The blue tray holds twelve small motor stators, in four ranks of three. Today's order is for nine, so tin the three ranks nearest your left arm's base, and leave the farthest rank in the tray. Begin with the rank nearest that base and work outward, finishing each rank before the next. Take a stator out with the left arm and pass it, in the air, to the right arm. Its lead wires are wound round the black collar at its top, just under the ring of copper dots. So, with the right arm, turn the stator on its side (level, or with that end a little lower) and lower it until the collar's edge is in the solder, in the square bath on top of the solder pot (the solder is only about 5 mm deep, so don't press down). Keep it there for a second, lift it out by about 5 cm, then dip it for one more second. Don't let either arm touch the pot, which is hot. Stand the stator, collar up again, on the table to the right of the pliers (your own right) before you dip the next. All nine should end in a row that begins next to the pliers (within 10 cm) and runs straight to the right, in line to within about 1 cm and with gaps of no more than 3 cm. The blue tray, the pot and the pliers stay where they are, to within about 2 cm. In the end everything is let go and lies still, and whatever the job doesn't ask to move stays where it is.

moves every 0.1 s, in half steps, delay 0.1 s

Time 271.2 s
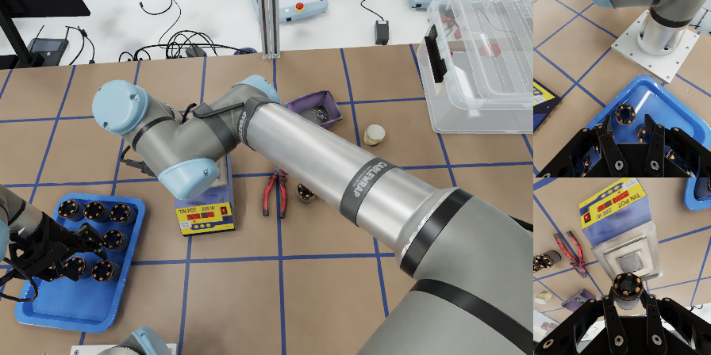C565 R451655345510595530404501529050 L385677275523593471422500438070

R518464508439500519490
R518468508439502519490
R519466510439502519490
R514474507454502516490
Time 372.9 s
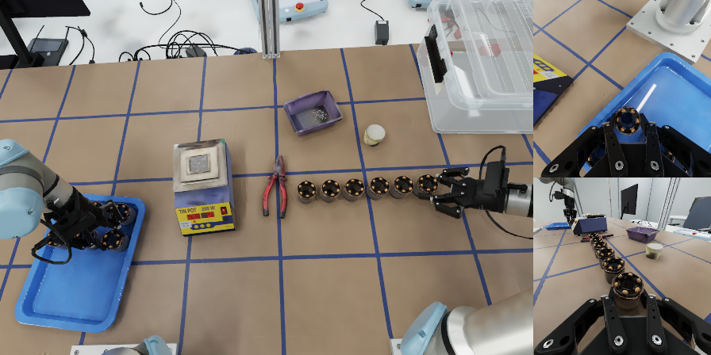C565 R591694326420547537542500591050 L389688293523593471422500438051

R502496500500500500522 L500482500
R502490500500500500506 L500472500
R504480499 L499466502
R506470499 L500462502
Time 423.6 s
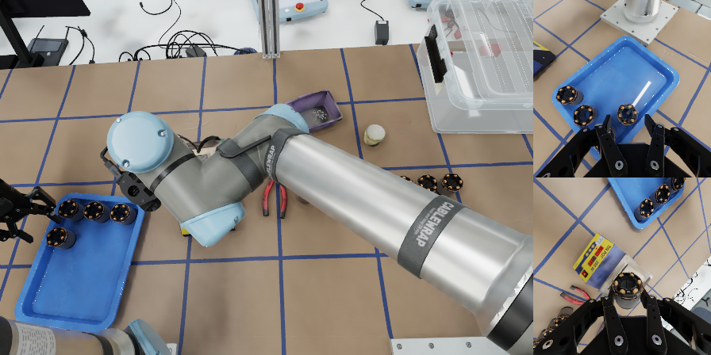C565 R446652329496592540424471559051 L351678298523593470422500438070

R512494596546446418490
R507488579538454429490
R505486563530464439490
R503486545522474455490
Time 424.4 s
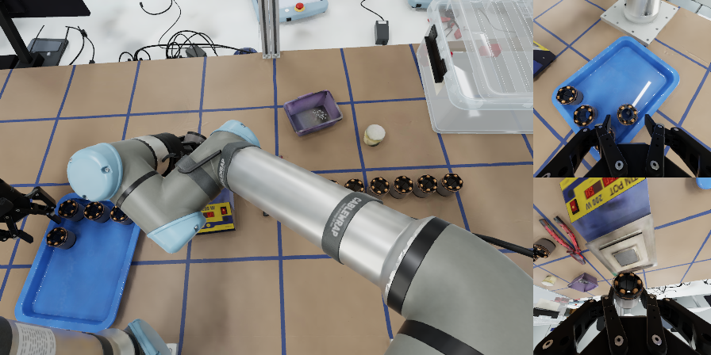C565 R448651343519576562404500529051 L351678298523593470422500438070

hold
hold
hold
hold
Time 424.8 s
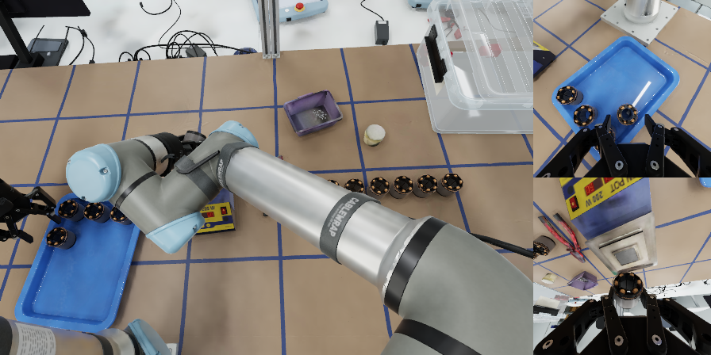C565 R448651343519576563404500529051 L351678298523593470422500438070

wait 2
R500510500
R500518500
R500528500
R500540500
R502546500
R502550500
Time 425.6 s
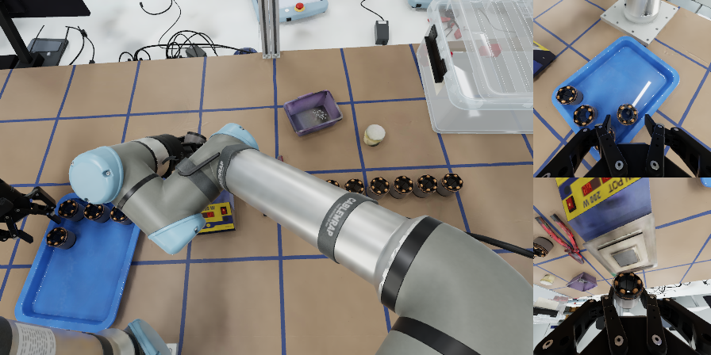C565 R447653343519576563404500529051 L351678298523593470422500438070

R501552498
R502546500
R502542500
R502536500
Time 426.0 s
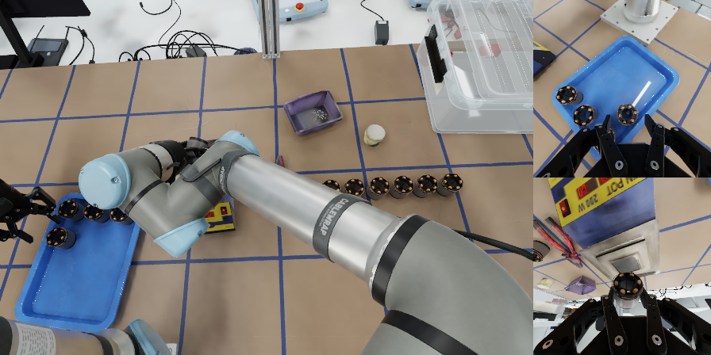C565 R447659343519576563404500529051 L351678298523593470422500438070

R502530500
R502524500
R502518500
R502514500
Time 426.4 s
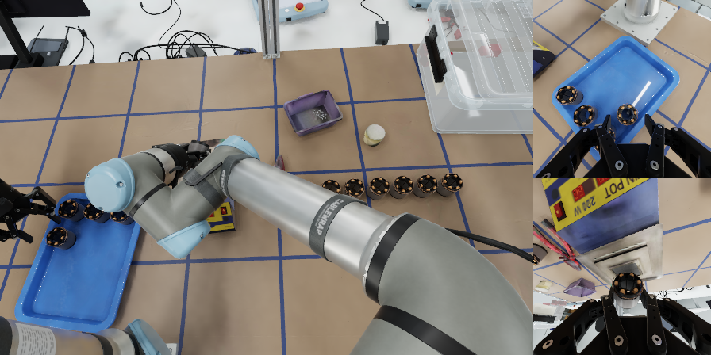C565 R447662343519576563404500529051 L351678298523593470422500438070

R502510500
R502508500
R502506500
R504506499
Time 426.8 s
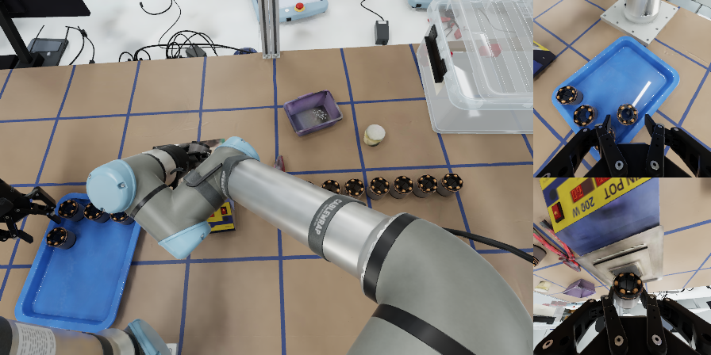C565 R447663343519576563404500529051 L351678298523593470422500438070

R504504499
R502504500
hold
hold
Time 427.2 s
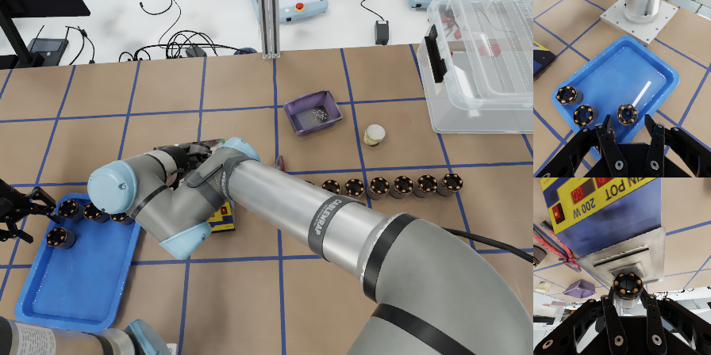C565 R448663343519576563404500529051 L351678298523593470422500438070

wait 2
R500494500
R500488500
R500476500
R500464500
R498452500
R498446500
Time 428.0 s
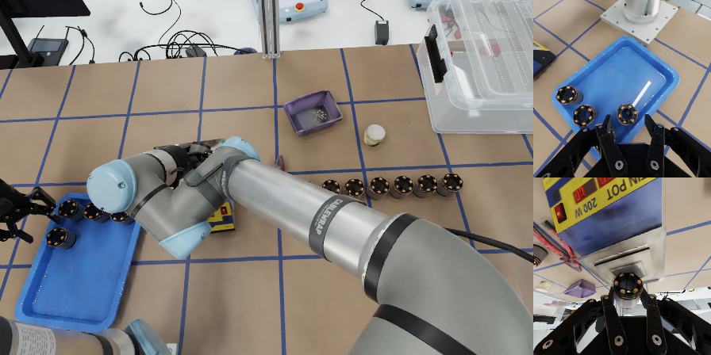C565 R448662343519576562404500529051 L351678298523593470422500438070

R498444500
R498442500
R498442500
R498452500
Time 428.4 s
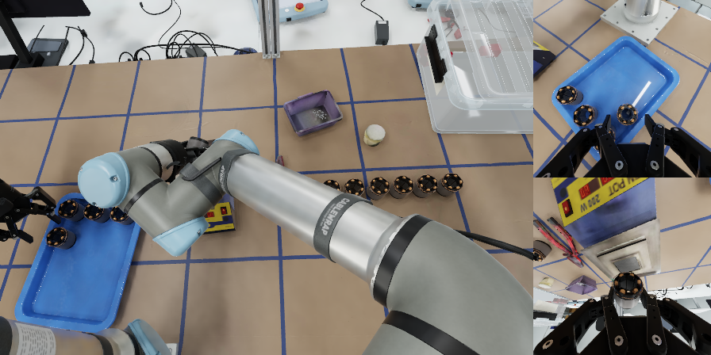C565 R448657343519576562404500529051 L351678298523593470422500438070

R498460500
R498466500
R500484500
R500498498
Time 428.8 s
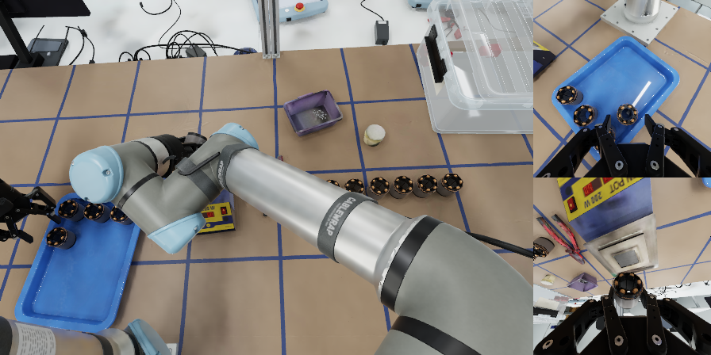C565 R448652343519576562404500529051 L351678298523593470422500438070

R500514498
R500526498
R500536498
R500546500
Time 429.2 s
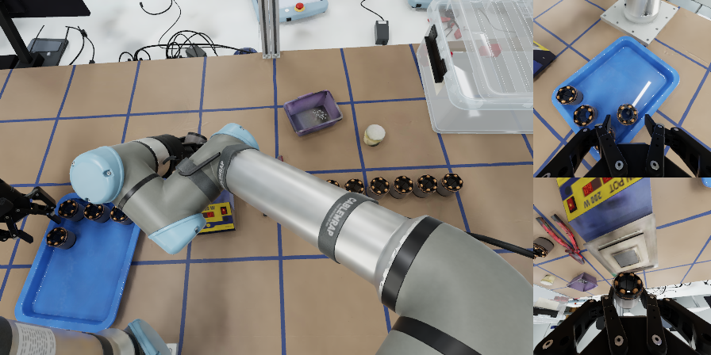C565 R448653343519576563404500529051 L351678298523593470422500438070

R498548500
R498544500
R498540500
R500534500
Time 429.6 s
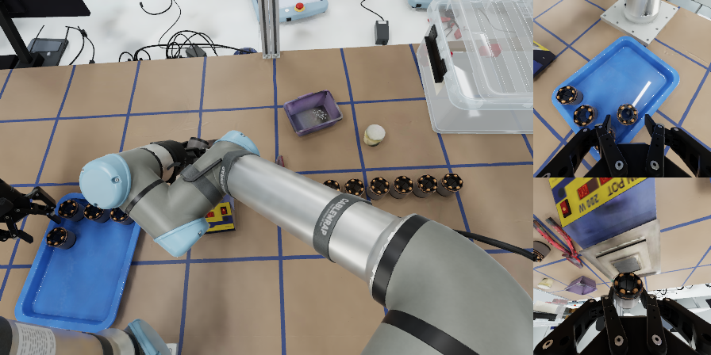C565 R448659343519576563404500529051 L351678298523593470422500438070

R500526498
R500522498
R500516500
R500510500
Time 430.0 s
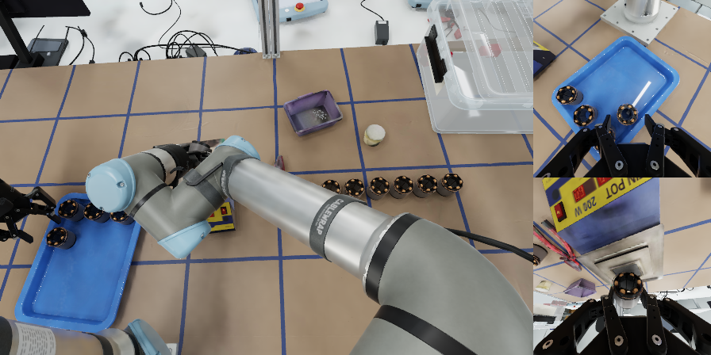C565 R448663343519576563404500529051 L351678298523593470422500438070

R500506500
hold
hold
hold
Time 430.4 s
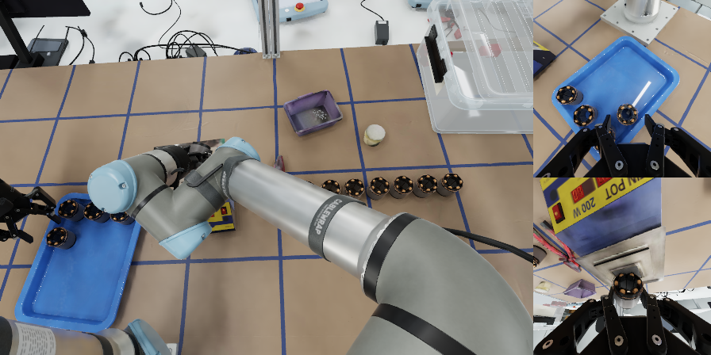C565 R448663343519576563404500529051 L351678298523593470422500438070

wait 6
R500494500
R500490500
R500480500
R500470500
R498462500486500503490
R498460499471500509490
R498462499458500513490
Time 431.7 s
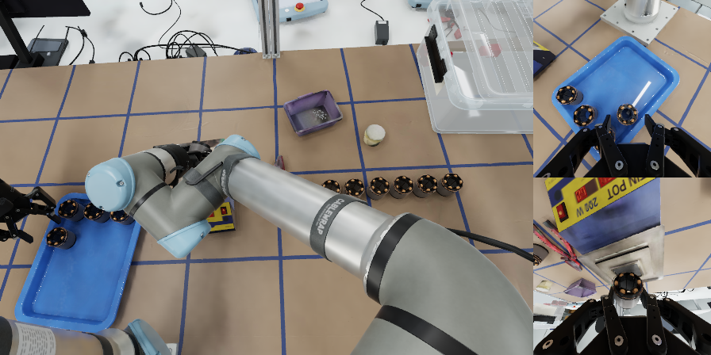C565 R448661343519578560404501529051 L351678298523593470422500438070

R499462496449500517490
R499462496445500518490
R499462494441500519490
R499462494441500519490
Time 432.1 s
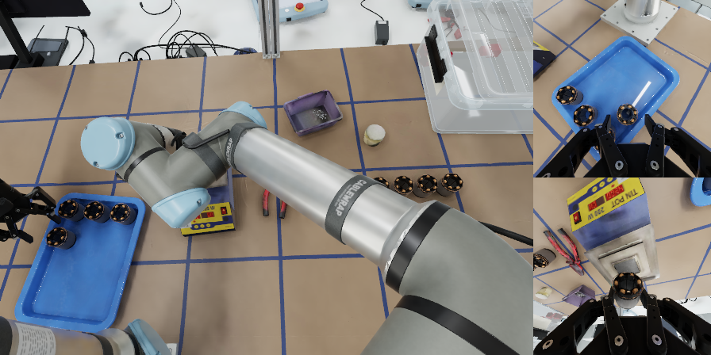C565 R448658343514588545404501529051 L351678298523593470422500438070

R499462494439502519490
R499462494439502519490
R499466494439502519490
R499466494439500519490
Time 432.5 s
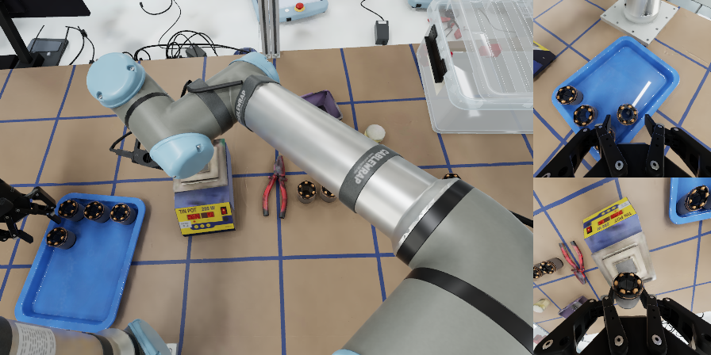C565 R447653342506598518404501529051 L351678298523593470422500438070

R499464494439500519490
R499472494454500514490
R499480496469500510490
R500488498483500506490
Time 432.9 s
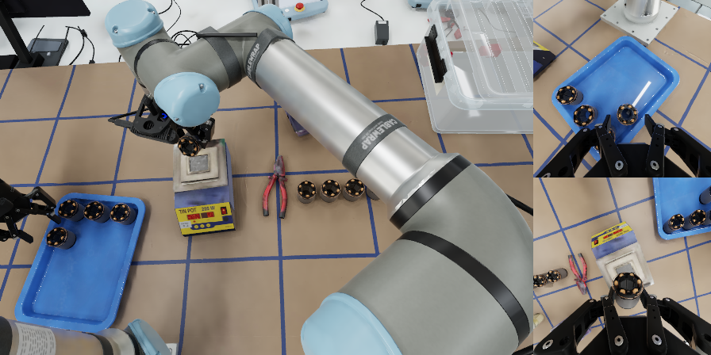C565 R447650342500600497404500529051 L351678298523593470422500438070

R500492498490500502490
R500496500
hold
hold
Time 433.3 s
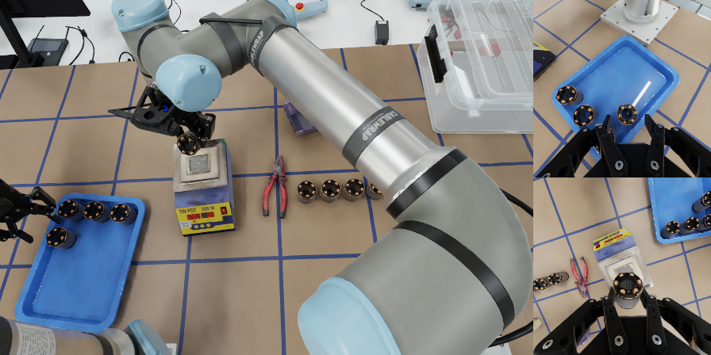C565 R447649341498600491404500529051 L351678298523593470422500438070

R507500504500502502490
R531504515499508504490
R569510530494516508490
R615514545491526513490
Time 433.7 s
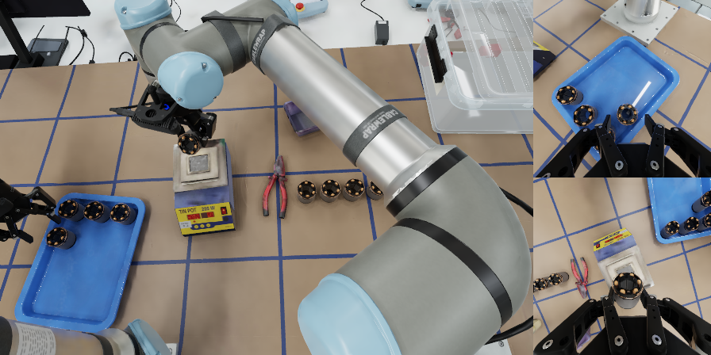C565 R448650342497599490405500530051 L351678298523593470422500438070

R663520558486536518490
R707528561481546523490
R743532557480556528490
R696526540483546523490
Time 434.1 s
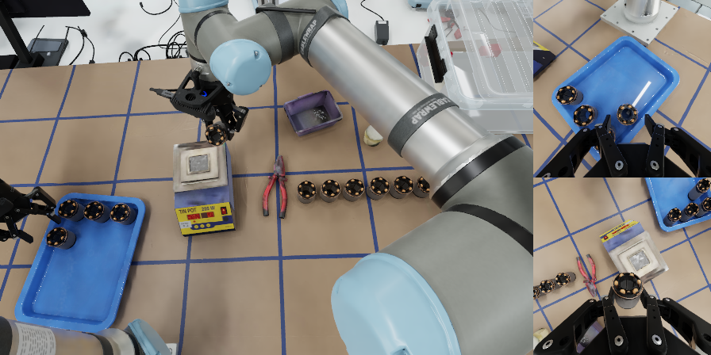C565 R469653350487598484411496545051 L351678298523593470422500438070

R715528526484550527490
R729530508485556531490
R754534492485564537490
R705528486489552530490
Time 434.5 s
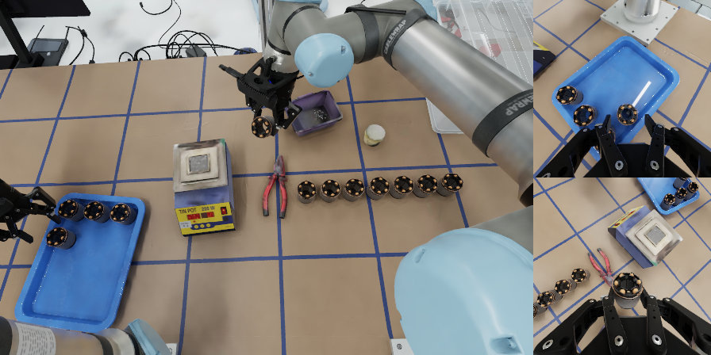C565 R492656353474595482422491562051 L351678298523593470422500438070

R709530468490556533490
R704530451492560535490
R708532433493566539490
R702532418494568541490
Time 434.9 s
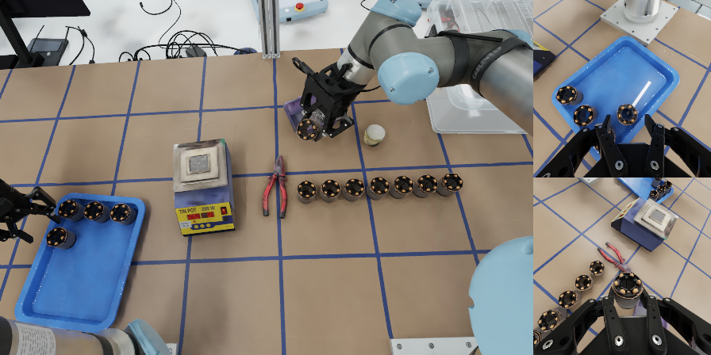C565 R522660350455588486444484581051 L351678298523593470422500438070

R683532409498568540490
R654530408499562535490
R625526413501556531490
R593520425502546526490
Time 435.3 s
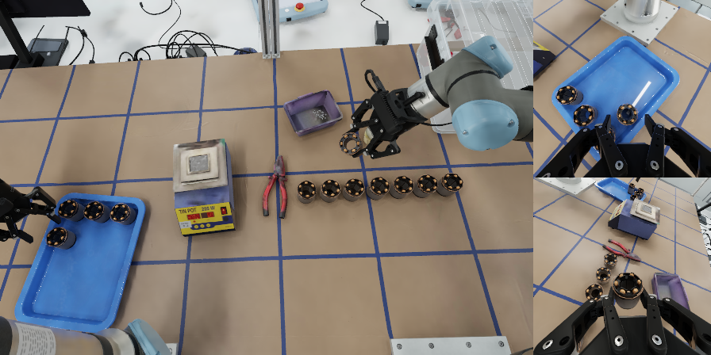C565 R544663340439579500471478593051 L351678298523593470422500438070

R564516443502534518490
R538510462501522512490
R521506476501512506490
R509504485501506504490
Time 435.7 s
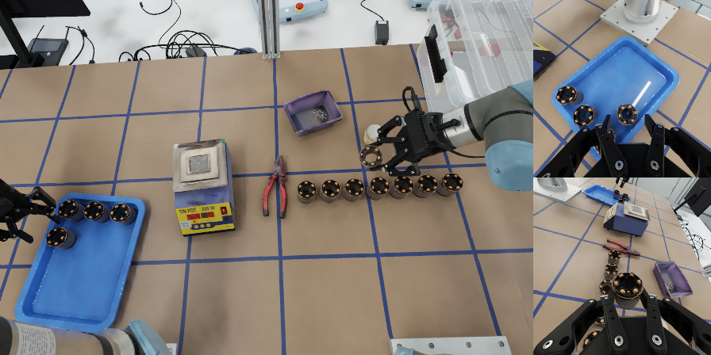C565 R551665334434575508485476596051 L351678298523593470422500438070

R504502491
R500502494
R501502496
hold
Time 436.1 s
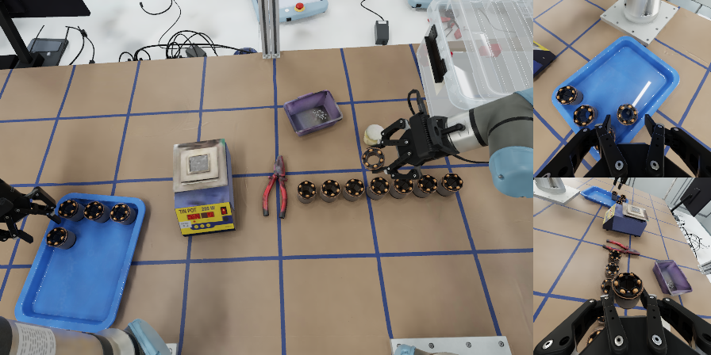C565 R552665333433574510487476596051 L351678298523593470422500438070

R515504500498504500490
R558514508494514508490
R621526513486530518490
R691538514481550530490
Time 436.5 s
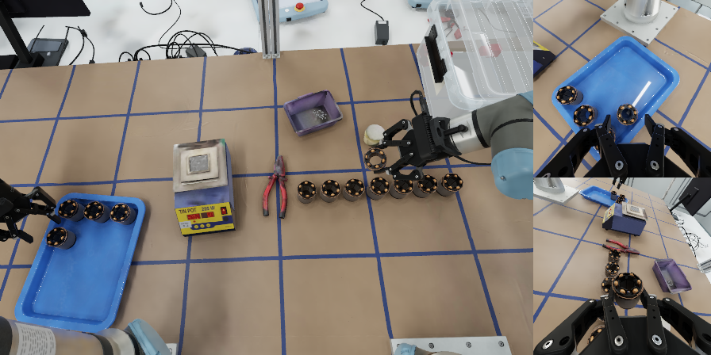C565 R554666333433573511490476597051 L351678298523593470422500438070

R753548507477568541490
R713540502482558535490
R739540490484566541490
R751538474485570545490
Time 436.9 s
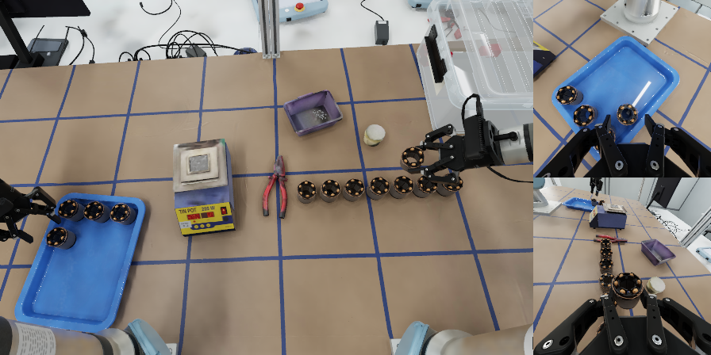C565 R582671334427564523518485597051 L351678298523593470422500438070

R700528477488556536490
R708526464491560537490
R690522461494556534490
R660516462497548530490
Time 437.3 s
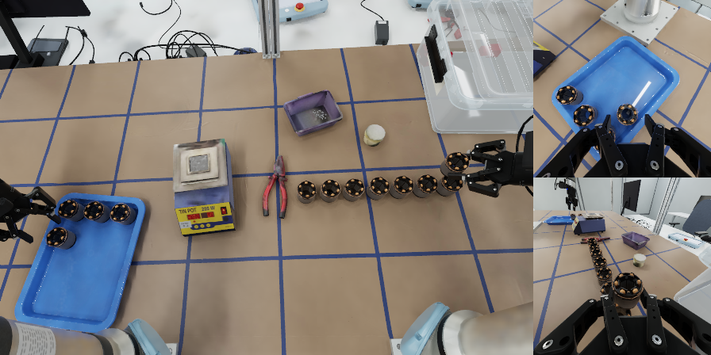C565 R605674331425554537541494591051 L351678298523593470422500438070

R614512471499536521490
R572508482499522513490
R539504490500512506490
R517504496499506504490
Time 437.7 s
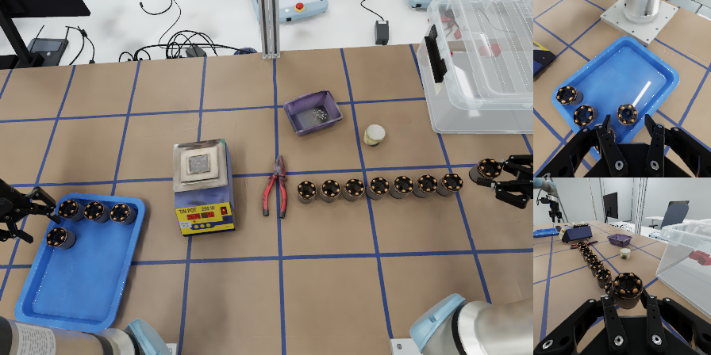C565 R622676328428547550556499583051 L351678298523593470422500438070

R508502498
hold
hold
hold
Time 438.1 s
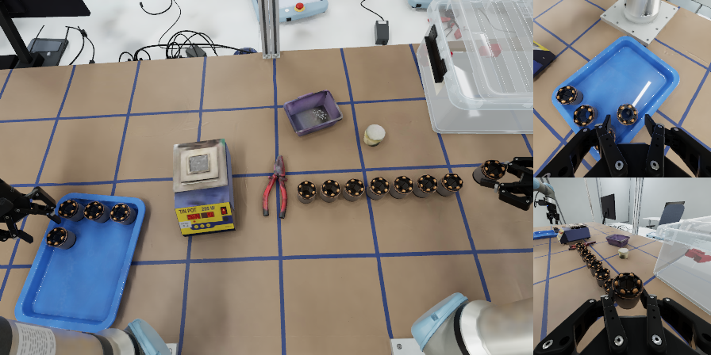C565 R623676327428547551558500582051 L351678298523593470422500438070

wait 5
R498506500
R498512500
R500522500 L502508500
R500532498 L501514498
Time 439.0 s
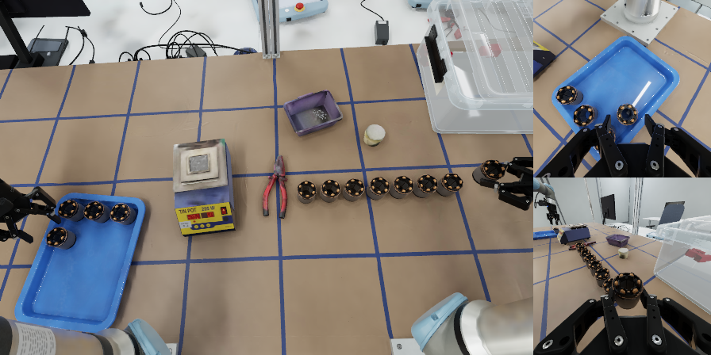C565 R623676327428547551557500582051 L351678298523593470422500438070

R498538499 L503522495
R498542499 L505528495
R498544499 L504530493
R498546499 L504532493
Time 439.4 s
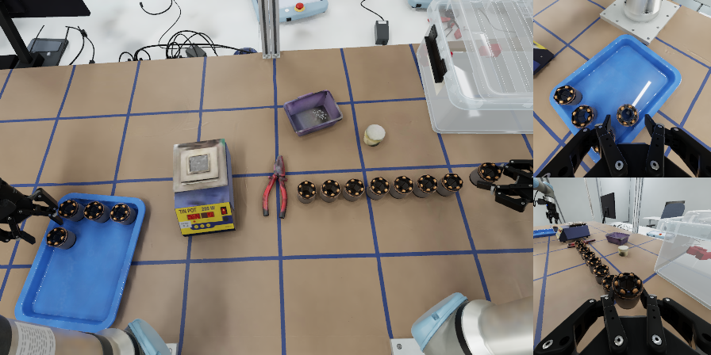C565 R623680327428547551557500582051 L351680298523593470422500438070

R498546499 L502532493
R498546499 L502532493
R498546499 L502530493
R498546499 L502530493
